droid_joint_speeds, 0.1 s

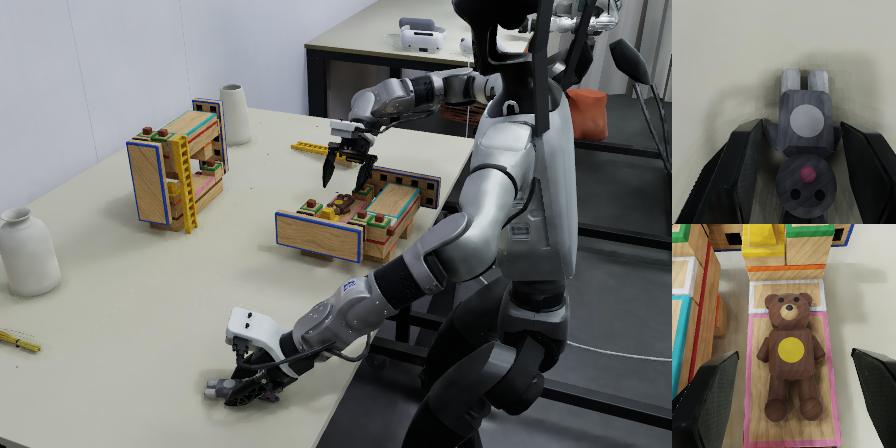R joints -71 -57 59 8 48 22 53, 304 -40 93, 4 77 -64, 100 -7 -3, 58. L joints -13 82 -31 27 -95 6 -4, 282 432 12, 72 23 -65, 32 -95 3, 41. Camera -87 1000 638, 31 -81 -49, -93 -36 0

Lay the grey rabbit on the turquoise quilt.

[0.00, 0.00, 0.00, 0.00, 0.00, 0.00, 0.00, 0.28, 0.04, 0.05, 0.03, -0.06, -0.07, 0.00, 0.05, 1.00]
